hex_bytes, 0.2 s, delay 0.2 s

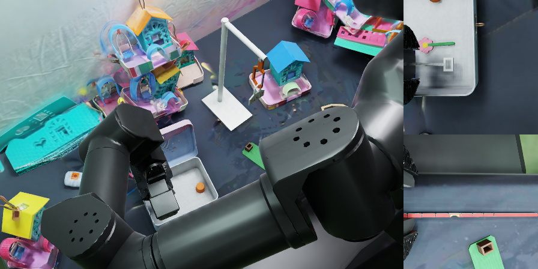R 307 1069 471, -39 89 -23, -51 0 86, 37. L -109 1022 380, 1 100 0, -92 1 -39, 3. Camera 1084, 0 89 46, 100 0 0

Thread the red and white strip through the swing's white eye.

7F77FF80080080080091A8077FC807800800800FFF
